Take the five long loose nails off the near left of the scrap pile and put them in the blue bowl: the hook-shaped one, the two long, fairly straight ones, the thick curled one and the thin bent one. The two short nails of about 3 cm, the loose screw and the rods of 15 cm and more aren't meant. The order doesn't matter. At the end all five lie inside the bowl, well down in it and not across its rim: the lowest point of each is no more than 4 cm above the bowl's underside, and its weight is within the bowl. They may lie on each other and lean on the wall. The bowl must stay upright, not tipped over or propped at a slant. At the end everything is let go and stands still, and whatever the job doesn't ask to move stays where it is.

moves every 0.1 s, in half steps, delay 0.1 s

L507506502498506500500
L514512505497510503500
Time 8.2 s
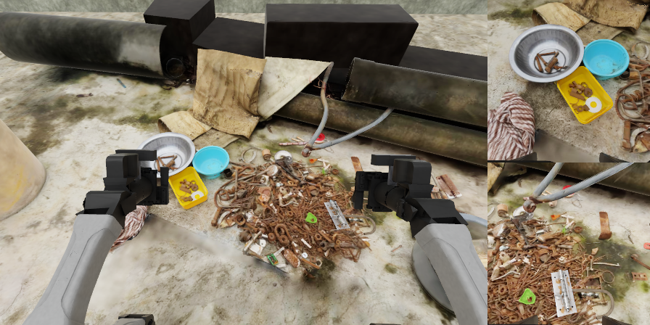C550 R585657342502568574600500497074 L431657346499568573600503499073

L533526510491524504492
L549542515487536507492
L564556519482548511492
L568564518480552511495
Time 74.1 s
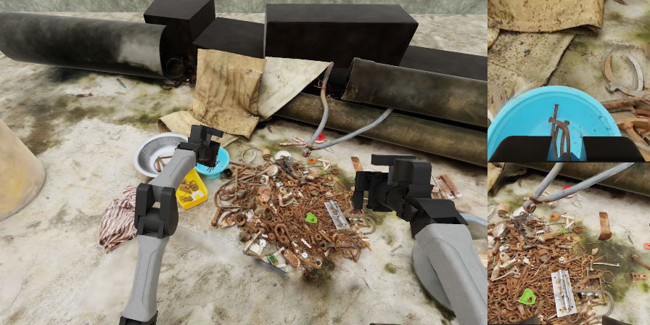C550 R585657342502567574600500497074 L465703413528574561591500458003

L487508507500496502513
L489504507502496501511
L489504505
L488508501
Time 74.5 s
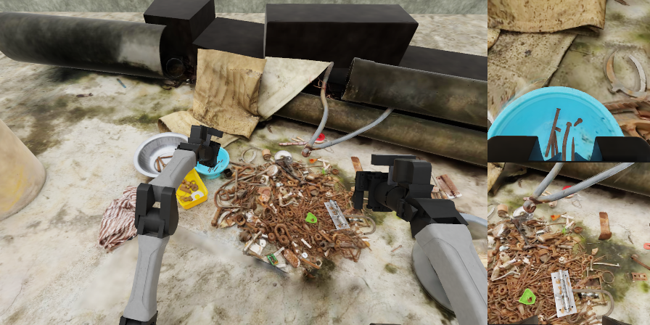C550 R585657342502567574600500497074 L465703415528573562591500459014

L487510497
L487510497
L491510496
L495510495
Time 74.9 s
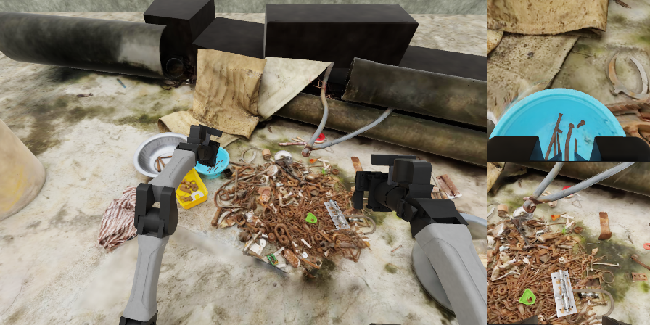C550 R585657342502567574600500497074 L464703415528573563591500459014

L497508495
L499504496
hold
hold
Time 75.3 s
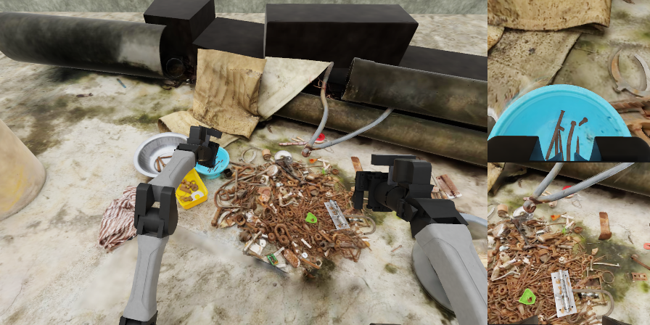C550 R585657342502567574600500497074 L464705414527574562592500460014

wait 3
L502484501502500500500
L503470503504500499500
L503438505510500498500
L502408510516500496500
L501376498517500496500
L501346485516500496500
L495338464516500496517
L490346451516500496517
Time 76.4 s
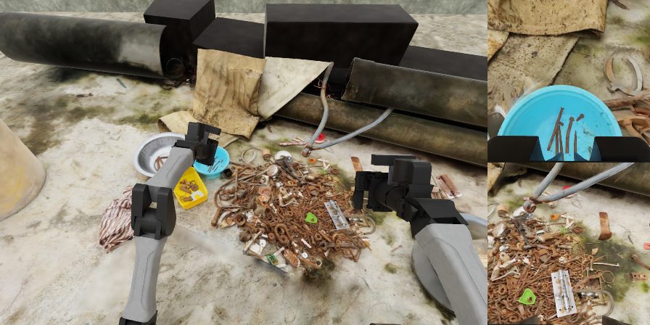C550 R585657342502567574600500497074 L463696412527573562592500460019

L489382445514500497521
L488418451510500498512
L491446463506500499507
L491460471
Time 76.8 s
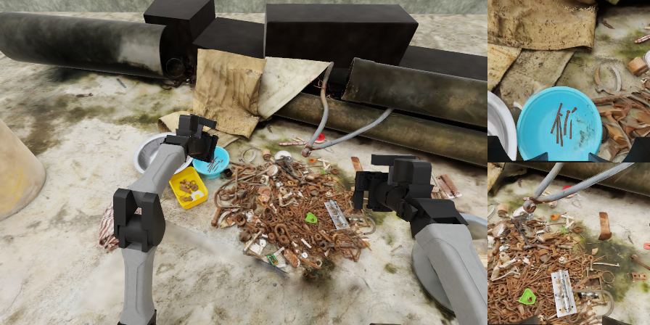C550 R585657342502567574600500497074 L461681403527570565592501460045

L492458477
L493452481508500498500
L494444483510500498505
L496442484510500498505
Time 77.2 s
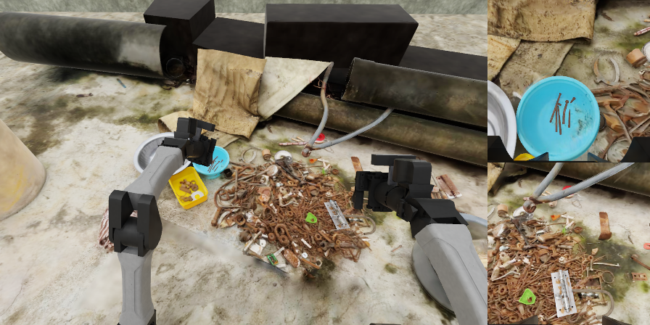C550 R585657342502567574600500497074 L460682400527572564592501460046

L496446484510500498500
L496448484510500498500
L498454490510500498500
L497456497510500498500
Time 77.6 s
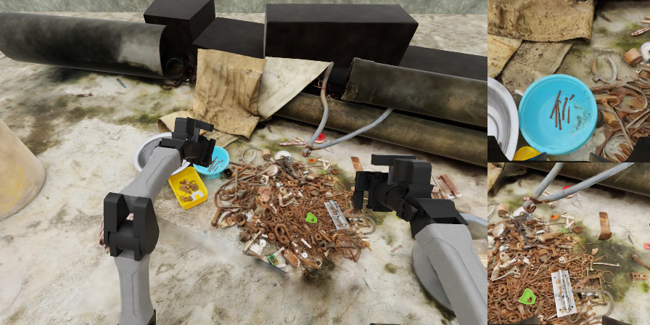C550 R585657342502567574600500497074 L460679397527572564592501460050

L498458499510500498500
L498460499508500498500
L500458498508500498500
L500458500508500498500
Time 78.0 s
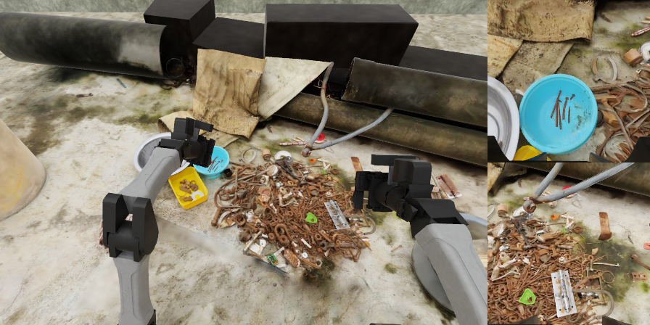C550 R585657342502567574600500497074 L459679397527571565592501460050

L500460500508500498500
L500472500506500499500
L500484500
L500496502
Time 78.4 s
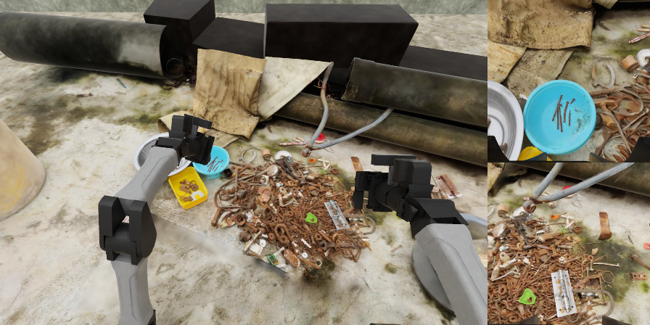C550 R585657342502567574600500497074 L459674397527569567592502461050

hold
hold
hold
hold
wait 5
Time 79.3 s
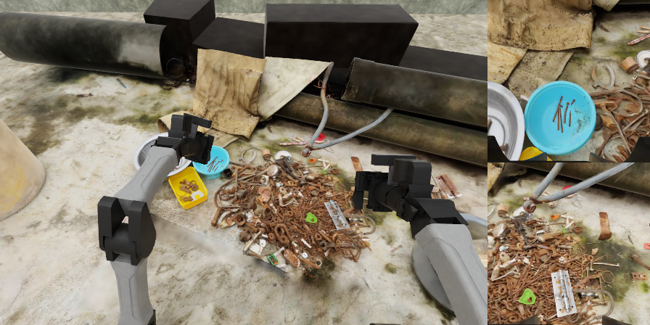C550 R585657342502567574600500497074 L459673397527568568592502461050

L502504500
L502506500
L502506500
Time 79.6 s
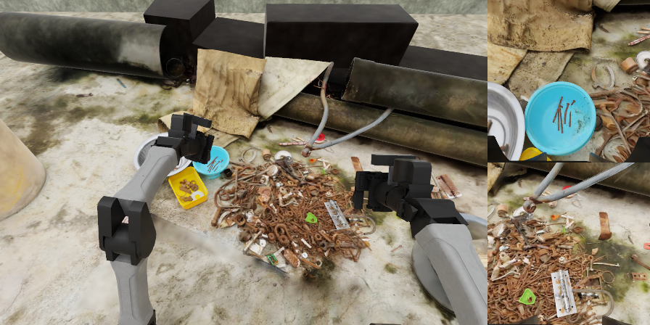C550 R585657342502567574600500497074 L459673397527568568592502461050

done
